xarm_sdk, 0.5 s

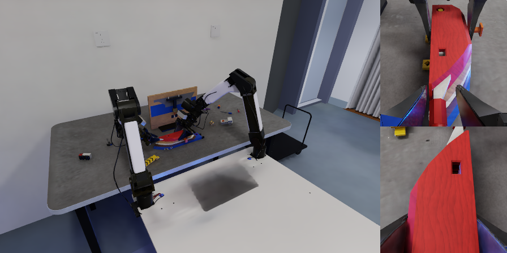R 303 7 49, 0 70 -71, 100 2 1, 54. L 316 121 67, 0 -89 -45, -100 0 1, 27. Camera -577 430 666, 75 -43 -49, -50 -87 0
right.set_servo_cartesian([303.0, 6.5, 48.5, 179.1, -44.8, 91.5])
right.set_gripper_position(520)
left.set_servo_cartesian([315.8, 121.0, 67.3, 179.0, -63.3, -89.2])
left.set_gripper_position(264)

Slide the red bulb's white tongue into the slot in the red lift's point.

right.set_servo_cartesian([301.4, 9.6, 48.6, 179.7, -45.1, 91.4])
right.set_gripper_position(128)
left.set_servo_cartesian([318.2, 125.9, 58.8, 179.9, -59.9, -89.3])
